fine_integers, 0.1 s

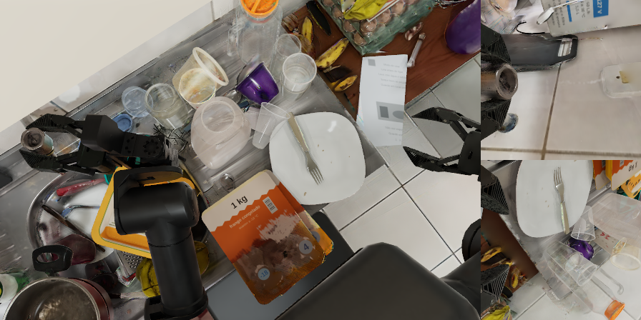R 193 -389 139, 76 34 -55, 63 -59 50, 66. L 576 249 265, 68 73 -12, 73 -68 -7, 40. Camera 217 30 970, 15 -11 -98, -57 -82 0
19315,-38898,13919,23015,13664,14324,6574,57562,24851,26514,-18598,-7359,-15996,4002

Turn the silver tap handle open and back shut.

18960,-38673,13533,22725,13887,14323,6520,57701,25004,26604,-18138,-7903,-15686,3530
